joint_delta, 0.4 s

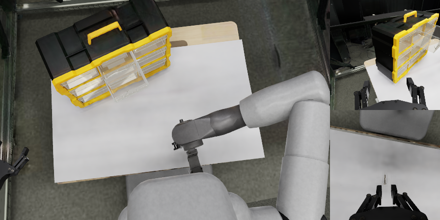R joints 87 20 -126 -112 -23 -3 56, 241 -55 47, 0 0 -100, -23 97 0, 18. L joints 63 22 -70 -122 -52 14 -57, 257 437 321, 90 -35 -26, -36 -93 1, 72. Camera 131 27 1132, 22 -2 -97, -11 -99 0

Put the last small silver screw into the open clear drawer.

R476492485525478503483501
